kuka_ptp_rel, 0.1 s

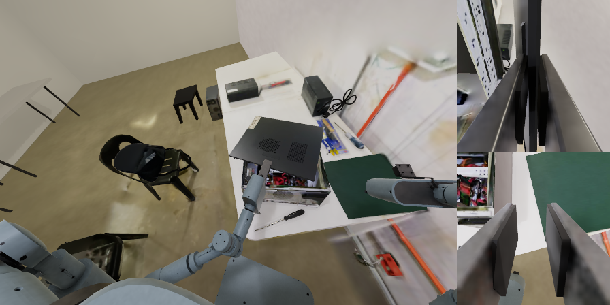R joints 155 -91 -93 -120 7 127 -5, 559 -234 310, 48 12 -87, 23 -97 -1, 21. L joints -98 -95 147 -114 -82 -44 19, 582 84 268, 99 -10 4, -3 1 100, 6. Base. Head 23 54. Camera 256 18 794, 51 35 -78, 35 -92 -18

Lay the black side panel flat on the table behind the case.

L: PTP_REL {A1 -2.21, A2 5.27, A3 -3.01, A4 -2.18, A5 -7.38, A6 4.00, A7 0.30}
L: GRIP(0.0)
